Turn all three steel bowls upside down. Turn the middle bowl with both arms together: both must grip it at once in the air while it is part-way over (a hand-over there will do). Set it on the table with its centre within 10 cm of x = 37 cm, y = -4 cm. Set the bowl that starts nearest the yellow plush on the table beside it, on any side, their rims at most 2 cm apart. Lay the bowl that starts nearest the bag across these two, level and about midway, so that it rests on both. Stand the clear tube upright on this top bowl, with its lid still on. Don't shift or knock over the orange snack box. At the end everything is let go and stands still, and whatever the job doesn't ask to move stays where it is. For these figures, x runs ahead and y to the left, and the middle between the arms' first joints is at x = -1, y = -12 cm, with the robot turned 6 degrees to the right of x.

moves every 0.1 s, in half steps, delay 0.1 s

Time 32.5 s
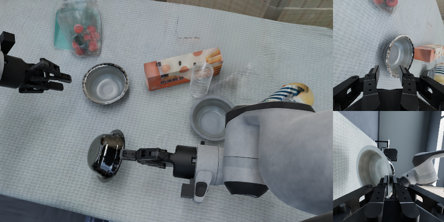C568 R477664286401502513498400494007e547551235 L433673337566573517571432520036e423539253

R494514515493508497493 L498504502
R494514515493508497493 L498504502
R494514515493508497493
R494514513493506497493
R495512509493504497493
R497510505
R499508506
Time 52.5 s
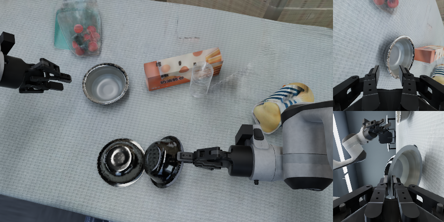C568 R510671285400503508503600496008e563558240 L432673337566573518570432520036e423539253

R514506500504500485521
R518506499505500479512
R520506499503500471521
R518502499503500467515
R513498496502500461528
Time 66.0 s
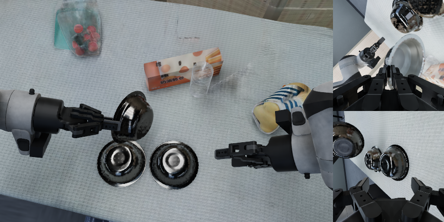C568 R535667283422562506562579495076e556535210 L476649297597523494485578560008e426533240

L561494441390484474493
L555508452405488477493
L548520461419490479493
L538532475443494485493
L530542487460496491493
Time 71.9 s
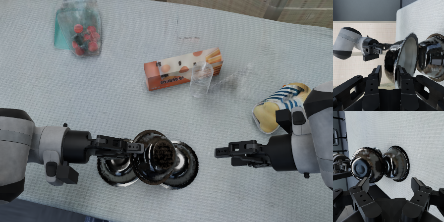C568 R535667284421561508561579493076e556535211 L487662288600509496491600500032e429541256

R496504539463558535500 L482492489504502538519
R498504549453572544500 L485492484505502540527
R499504553450578551500 L486494480505502542516
R499504557446582554500 L486502480505502542520
R497504555446582556500 L488510480505502544509
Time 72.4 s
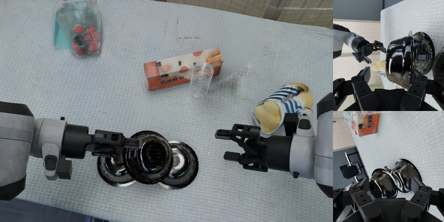C568 R534668293418548530532583455076e557538216 L485665289596529495471596500068e430536247

R493502552446582556505 L487518482505500544507
R492498550449582557505 L485526484506500546500
R492498548448584555506 L481526485505498542500
R496498547448584553500 L478522488506498537500
R496500547446584554500 L470514491507498529500
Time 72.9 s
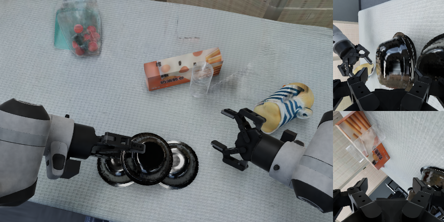C568 R534671307433536565465562429082e556540222 L484672288584553494447585501076e433532239

R493500546446582554500 L464506492506496523500
R492498546448582553500 L456492493507496515500
R490494548448582553500 L450482492506498511500
R491492554455574548500 L440464494505498507500
R490490561461568545500 L428450492505500507500
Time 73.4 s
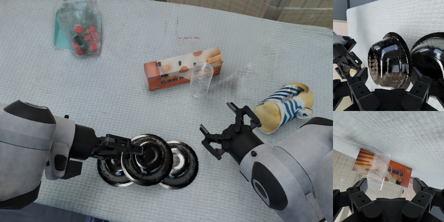C568 R533675316459542581419525446082e552541222 L481674288581559495441581501076e433532237

R492492560471552535500 L415432492515506506500
R494500558478538526500 L411416491523514502500
R498508549487522516500 L417412488535522500500
R501514540492512512500 L420416485541526501500
R505514528497508507500 L436434480541526501500
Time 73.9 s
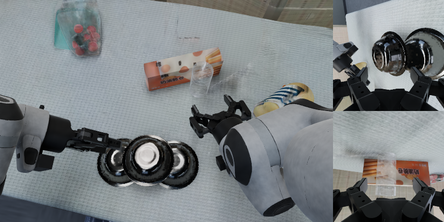C568 R530674325474550583405503469082e548541223 L469666290580560495441580512076e428529228

R505510517497506505500 L450450478537524502500
R504502512 L465468475527518502500
R504496510 L478482475517512503500
R504490510 L482488475511508502500
R504490510 L482492477509506503500
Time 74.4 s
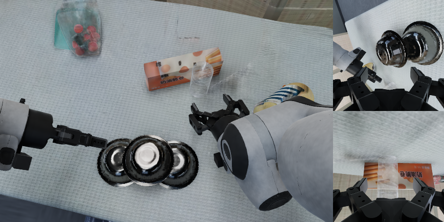C568 R531677326475551582404501471082e548543226 L464659291580560496443577529076e425528219

R504490510 L482492477509506503500
R503490508 L482492479509506505500
R503490508 L482490479509506505500
R503490508 L482490479509506505500
R503490508 L482490479509506505500
R503490508 L483490481509506505500
R503492508 L483490481509506503500
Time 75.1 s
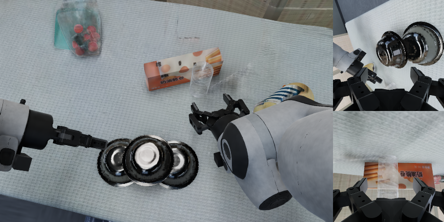C568 R531677327475551582404500471082e548543226 L464659290580560496444577530076e425528219

R503492506 L483490481509506503500
R502494502 L483490481509504503500
L481490481507504505500
L481490481507504505500
L481490481507504505500
L481490481507504505500
L481490481507504505500
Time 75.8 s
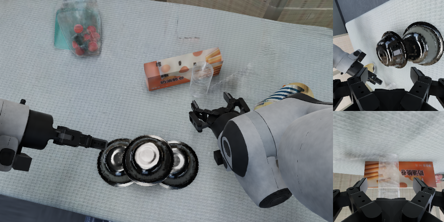C568 R531676328475551583404500472082e548543226 L463659290580560495444577530076e425528218

L483490485509502503500
L488488490506500501500
L495490495506500501500
L498494498
L498496500
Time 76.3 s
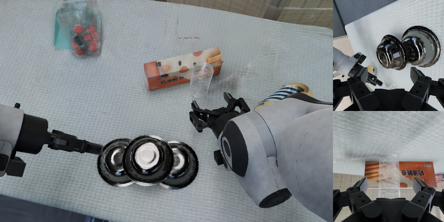C568 R531676328476551583404500472082e547543226 L462658288579561496443576532076e425528215

L496498503
L496498503
L496498503
R497498505 L496498503
R495498509 L497498505
R492502524 L497498505
R488508537 L497498505
R483514554 L497500505
R479526566 L496500503
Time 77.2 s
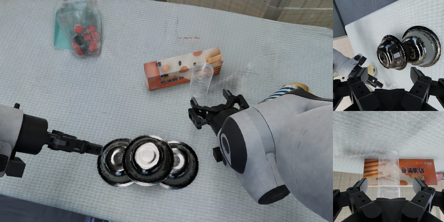C568 R530674331475550583404500471082e547544227 L462658287579561496443576532076e425528214

R479536570 L496500503
R479546570 L496500503
R484548563e477550557 L496500503
R489544555e476548551 L498500502
R492540546
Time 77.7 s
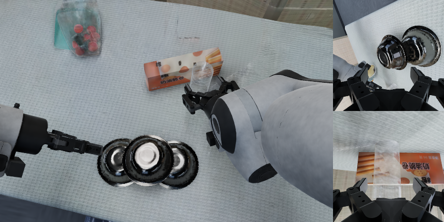C568 R526675340475550583404500471082e545548231 L462658287579561496443576533076e425528214

R492534538
R495528529
R500526522
R501526516
R502526512e489520518
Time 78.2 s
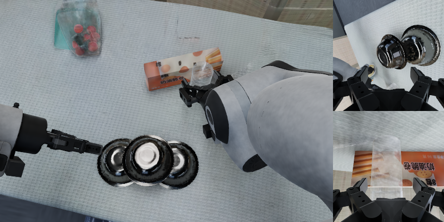C568 R525676345475550583404500471082e543551235 L461658288579561496443575533076e425528214

R502526510
R502526510
R499526508
R499526508
R502526510
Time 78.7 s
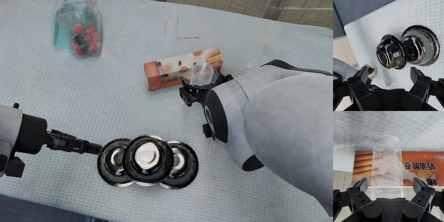C568 R525676345475550583404500471082e542551235 L461658288579561497443575533076e425528214

R502526510
R502526510
R500526510
R500526510
R499524508
R501520508
R501516506
R501514506
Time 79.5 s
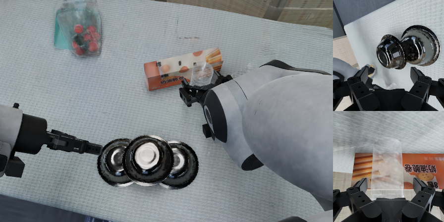C568 R525678345475551583404500471082e542552236 L461658288579561497443575533076e425528214

R501514506
R501514506
R501514506
R499512506
R499510504
R499506504
hold
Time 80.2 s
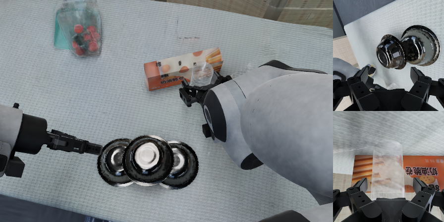C568 R525680346475551582404500471082e541553237 L461658288579561497443575533076e425528214

hold
hold
hold
R500498500502500500460
R500498500502500500460
R500498500502500500460
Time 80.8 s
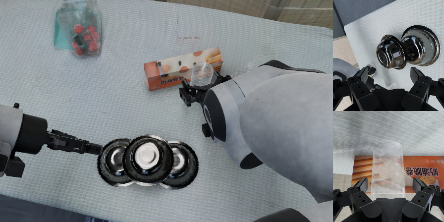C568 R525680346475551582404500472073e541553237 L462658288579562496443575534076e425528214

R500498500502500500460
R500498498502498500460
R500498498502498500460
R500498498502498500460
hold
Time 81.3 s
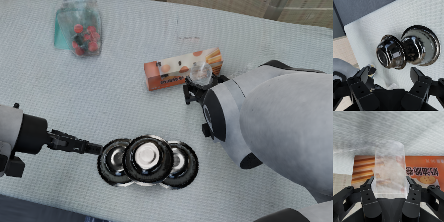C568 R525680346475551583404499472052e541553237 L462658288579562496443575534076e425528214

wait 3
R501494496
R503490491
R501474482
R498458474500494500490
R487430458500486500490
R478406443500476500490
